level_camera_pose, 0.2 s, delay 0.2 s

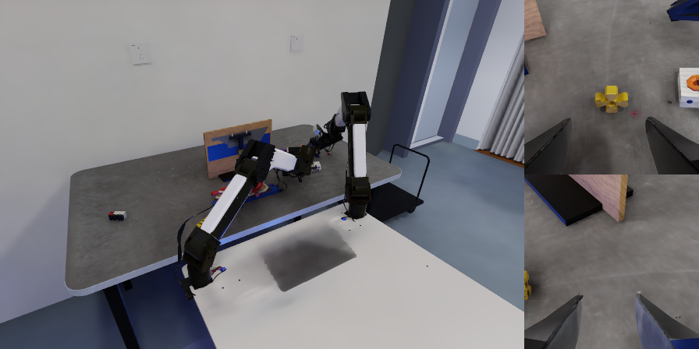R 195 599 1264, -83 54 10, 12 1 99, 34. L 139 623 1140, -8 50 86, 100 0 9, 50. Camera 666, 0 49 87, 100 0 0
R549650566417554510512501599034 L535656535492550586600500509050

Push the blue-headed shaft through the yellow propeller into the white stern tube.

R560653573419555519524501597033 L535657535493550586600500508050
